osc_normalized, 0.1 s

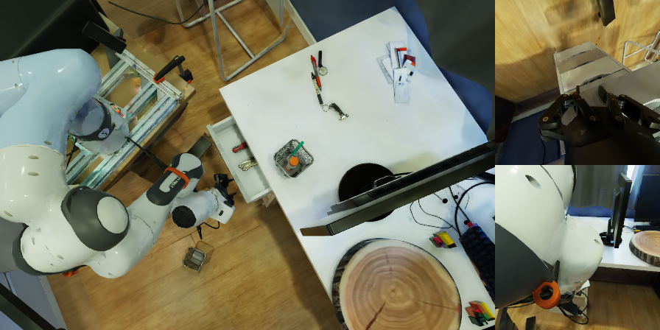R 381 131 -133, 4 50 -86, -77 57 29, 49. Camera 526 42 1038, -13 16 -98, 78 63 0

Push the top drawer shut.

[0.024, 0.072, -0.007, 0.045, 0.007, -0.041, -0.08]
